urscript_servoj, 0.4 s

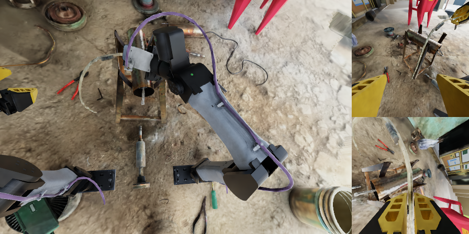R joints 31 86 83 -32 -1 -59, 380 1 614, 71 44 -56, 68 -18 71, 8. L joints 52 88 87 -87 63 86, 277 344 601, 71 -54 -46, -59 -80 4, 91. Camera 18 -3 1025, 34 -19 -92, -6 -98 18
servoj([0.5393, 1.4948, 1.4558, -0.5573, -0.0093, -1.0379]) # right
rq_move(232) # right
servoj([0.9004, 1.5402, 1.5105, -1.5208, 1.0956, 1.5029]) # left
rq_move(4) # left

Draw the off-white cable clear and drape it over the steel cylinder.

servoj([0.3737, 1.7409, 1.5974, -0.2977, -0.1339, -1.0512]) # right
rq_move(255) # right
rq_move(0) # left
